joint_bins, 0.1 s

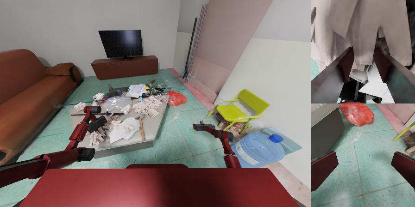R joints 110 -76 -85 -78 18 52 -10, 628 -434 39, 74 -1 -67, 0 -100 1, 91. L joints -119 -83 92 -72 -6 103 -54, 564 550 38, -4 2 -100, 81 -58 -4, 35. Torso joints 270. Base. Camera 91 0 809, 75 1 -66, 0 -100 -1

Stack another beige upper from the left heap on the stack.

128 128 128 128 128 128 128 254 128 128 128 128 128 128 128 80 128 128 128 128
